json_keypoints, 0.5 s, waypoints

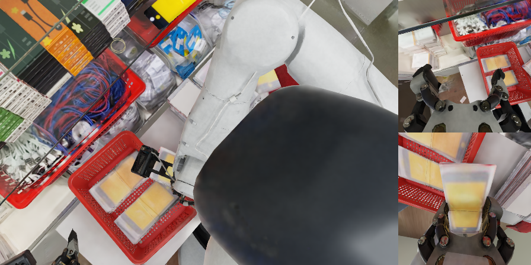R 260 16 107, 22 8 -97, 34 -94 0, 80. L 359 334 224, 79 -25 -56, -29 -96 1, 120. Camera 169 49 1100, 13 -14 -98, -74 -67 0
{"right": {"points": [234.1, 6.7, 223.7, 242.9, 63.4, 107.0, 277.2, -30.4, 106.8]}, "left": {"points": [264.9, 363.4, 291.9, 338.8, 266.7, 224.8, 380.0, 400.7, 223.5]}}

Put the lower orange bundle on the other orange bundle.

{"right": {"points": [302.7, 60.3, 226.2, 295.5, 101.0, 109.8, 343.5, 66.7, 109.8]}}
